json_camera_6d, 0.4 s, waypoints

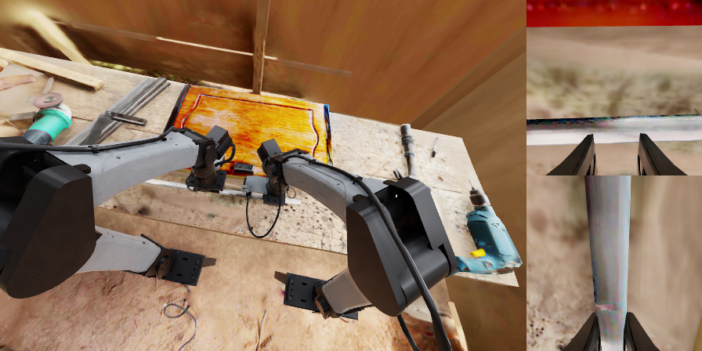R 26 76 614, -13 42 90, 9 -90 44, 18. L -174 46 586, -13 45 89, 99 14 7, 29. Camera 601, 9 -44 -90
{"right": {"position": [0.026, 0.076, 0.614], "rotation": [-0.986, -0.143, -0.081, 0.095, -0.895, 0.436], "gripper": 0.018}, "left": {"position": [-0.174, 0.046, 0.586], "rotation": [0.094, -0.883, 0.459, 0.988, 0.141, 0.069], "gripper": 0.029}}

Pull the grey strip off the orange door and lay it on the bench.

{"right": {"position": [0.035, 0.095, 0.630], "rotation": [-0.993, -0.119, -0.028, 0.092, -0.879, 0.468], "gripper": 0.000}, "left": {"position": [-0.187, 0.064, 0.606], "rotation": [0.090, -0.861, 0.501, 0.980, 0.166, 0.108], "gripper": 0.028}}
